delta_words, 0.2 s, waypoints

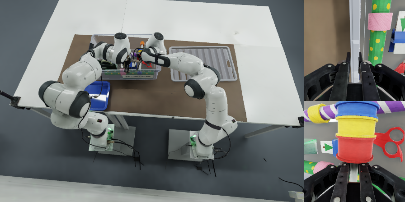R -81 1069 840, -41 90 15, 91 41 0, 17. L -171 1007 683, 0 100 -2, -1 2 100, 16. Camera 1171, 1 92 39, 100 -1 0

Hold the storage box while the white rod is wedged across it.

R left 11 down 8 near 31 tipnear 2 ccw 5 close 16 L left 3 down 12 away 19 tipaway 1 close 15
